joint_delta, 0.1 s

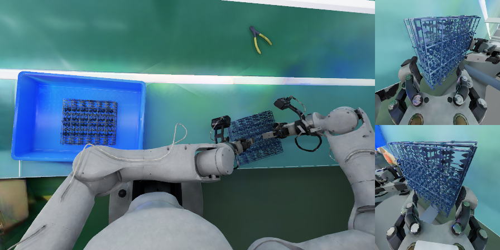R joints 2 -7 -19 -78 31 -30 80, 285 -435 110, -17 56 -81, 22 -78 -58, 95. L joints 35 -105 -2 -77 -60 45 23, 253 -321 108, 20 -66 -72, 21 -69 69, 87. Camera 295 -2 838, 3 -14 -99, -1 -99 14

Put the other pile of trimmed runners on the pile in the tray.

R525526518423496560506498 L473551484415455519525498
